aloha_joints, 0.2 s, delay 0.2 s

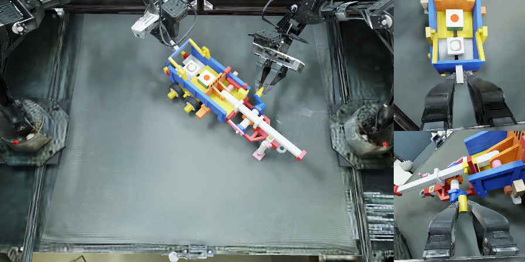R joints -52 16 32 55 84 -115, 99 -168 99, -78 42 -47, 61 69 -39, 12. L joints 42 15 0 -33 74 91, 207 74 149, -37 -38 -85, -75 66 4, 11. Camera -362 5 993, 35 0 -93, 1 -100 0
[0.737, 0.257, 0.004, -0.584, 1.290, 1.583, 0.19, -0.916, 0.273, 0.552, 0.963, 1.465, -2.006, 0.20]

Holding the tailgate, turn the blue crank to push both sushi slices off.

[0.590, 0.256, -0.158, -0.304, 1.383, 1.339, 0.13, -0.916, 0.273, 0.552, 0.963, 1.465, -2.006, 0.09]
